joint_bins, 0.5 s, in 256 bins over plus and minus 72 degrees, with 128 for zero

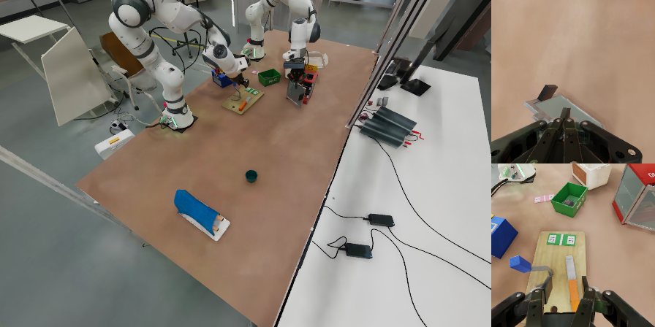R joints 78 -22 -35 -163 54 163 -94, 279 -187 181, 0 59 -81, 100 -4 -2, 50. L joints -10 50 -46 -83 47 129 18, 579 -5 159, 20 -16 -97, -98 -10 -19, 1. Camera 882 -1151 891, -31 49 -81, 86 51 -2

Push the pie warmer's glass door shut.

97 124 175 140 90 101 217 144 138 124 127 120 126 132 134 3
